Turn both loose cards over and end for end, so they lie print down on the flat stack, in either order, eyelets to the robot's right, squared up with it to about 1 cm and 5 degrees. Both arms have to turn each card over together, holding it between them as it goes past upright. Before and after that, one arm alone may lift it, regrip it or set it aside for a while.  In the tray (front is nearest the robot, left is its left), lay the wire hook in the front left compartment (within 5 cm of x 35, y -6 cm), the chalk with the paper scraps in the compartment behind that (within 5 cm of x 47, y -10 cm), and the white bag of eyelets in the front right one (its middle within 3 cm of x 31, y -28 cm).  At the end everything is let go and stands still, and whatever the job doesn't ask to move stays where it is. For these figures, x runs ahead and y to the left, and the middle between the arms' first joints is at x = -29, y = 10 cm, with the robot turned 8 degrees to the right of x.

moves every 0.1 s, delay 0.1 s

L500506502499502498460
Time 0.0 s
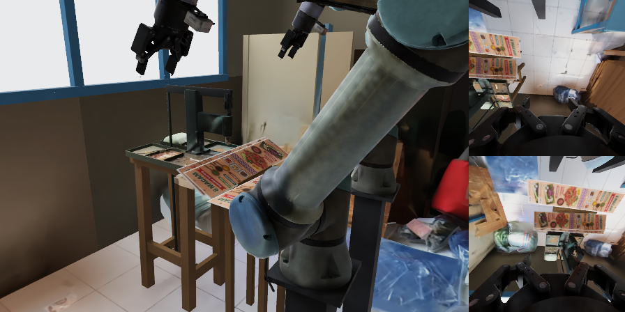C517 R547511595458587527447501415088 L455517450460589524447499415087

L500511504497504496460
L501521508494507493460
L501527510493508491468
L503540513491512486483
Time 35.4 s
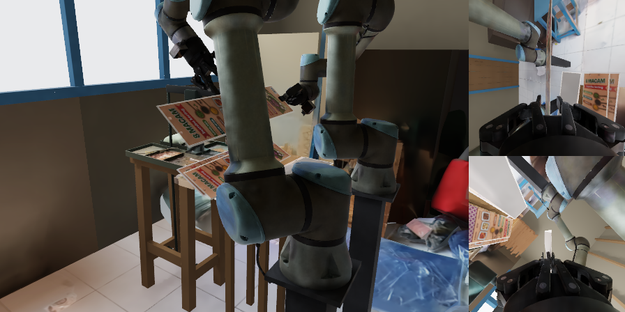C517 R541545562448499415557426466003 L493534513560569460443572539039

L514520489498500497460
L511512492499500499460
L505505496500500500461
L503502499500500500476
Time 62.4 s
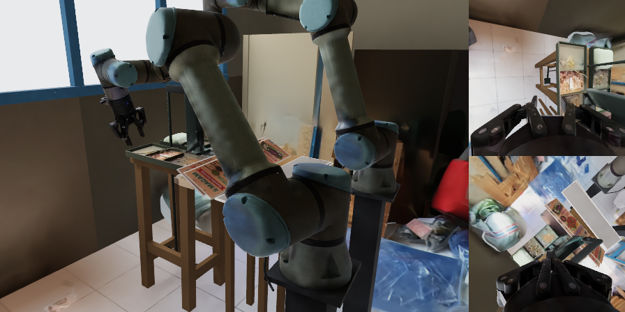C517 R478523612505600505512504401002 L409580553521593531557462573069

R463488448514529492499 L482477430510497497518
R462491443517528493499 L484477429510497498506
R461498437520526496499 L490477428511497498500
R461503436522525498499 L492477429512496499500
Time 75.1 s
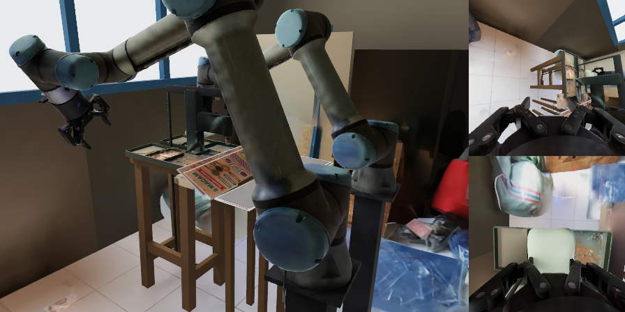C517 R469593630490599507582512445071 L403564498521577560549439562087

R541513475
R532521479
R518529487
R510530492
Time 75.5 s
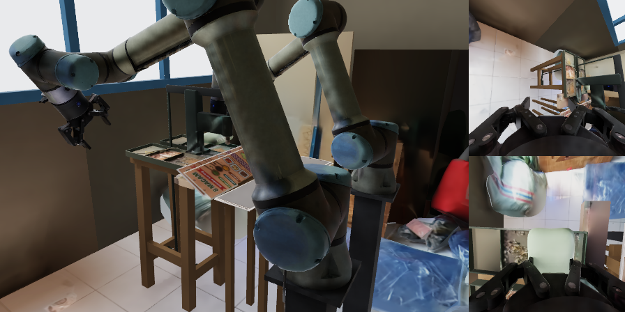C517 R482600621490599507582512445071 L403564498521577560549439562087

R502524498
R502518498
R500508500
R500504500
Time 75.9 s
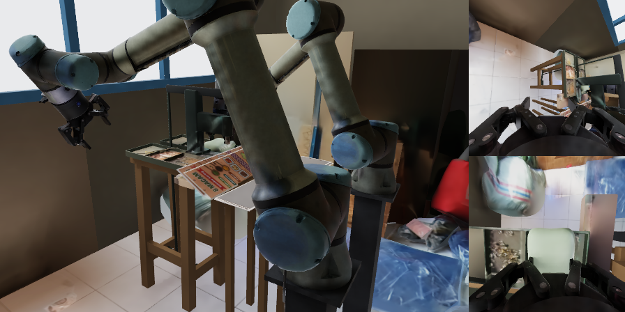C517 R483607620490599507582512445071 L403564498521577560549439562087

hold
hold
hold
R500500500499500500514
R500500500499500500512
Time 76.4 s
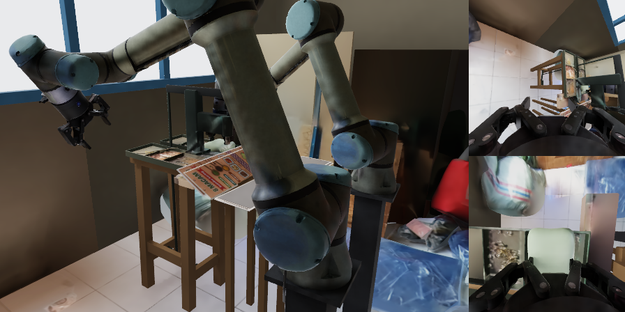C517 R483607620490599507582513445071 L403564498521577560549439562087

R501500500500500500512
R500500500500500500506
R501494500
R501487499
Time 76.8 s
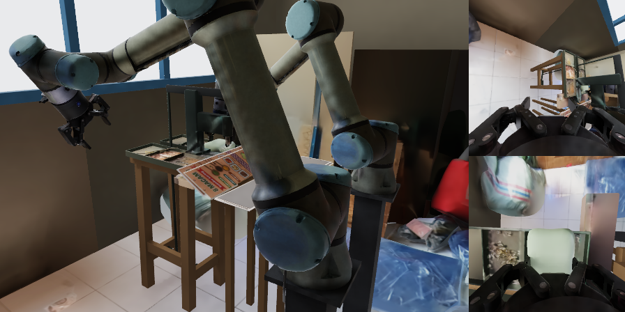C517 R483607620490599506582512444082 L403564498521577560549439562087

R504470499
R505457499
R509444503501500500506
R513441508501500500506
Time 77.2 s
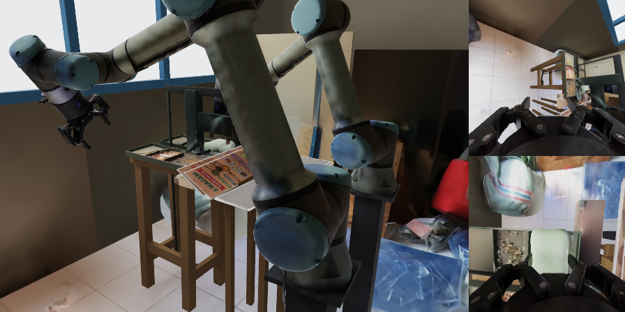C517 R484594620490599506582512445082 L403564498521577560549439562087

R515447511500500500505
R514455512
R509471508
R507479506
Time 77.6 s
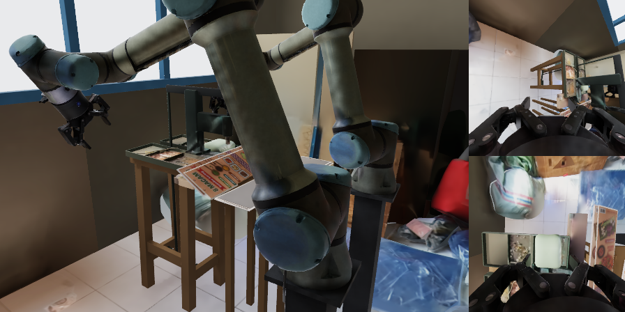C517 R489577624490599506582512445088 L403564498521577560549439562087

R503491502
R501495501
hold
hold
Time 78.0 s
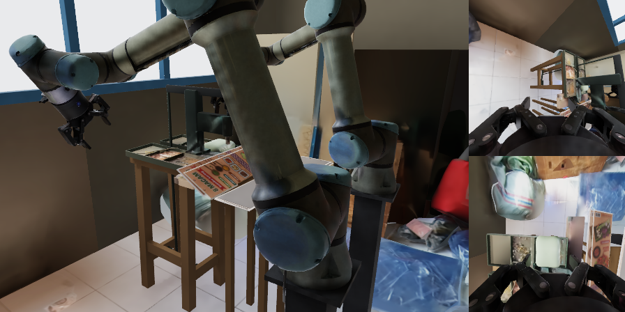C517 R490575624490599506582512445088 L403564498521577560549439562087

hold
hold
hold
hold
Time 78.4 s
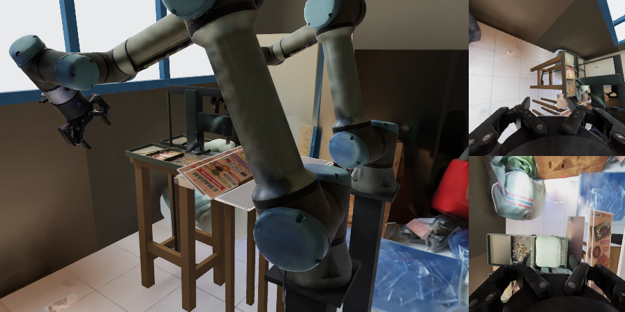C517 R490575624490599506582512445088 L403564498521577560549439562087

hold
hold
hold
hold
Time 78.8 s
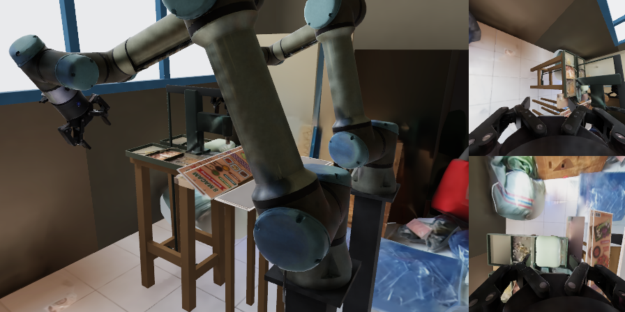C517 R490575624490599506582512445088 L403564498521577560549439562087

hold
hold
hold
hold
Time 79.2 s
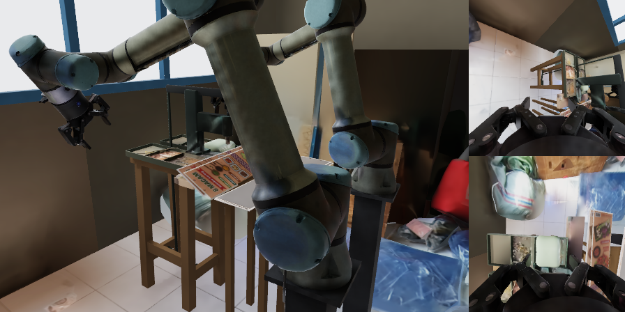C517 R490575624490599506582512445088 L403564498521577560549439562087

done
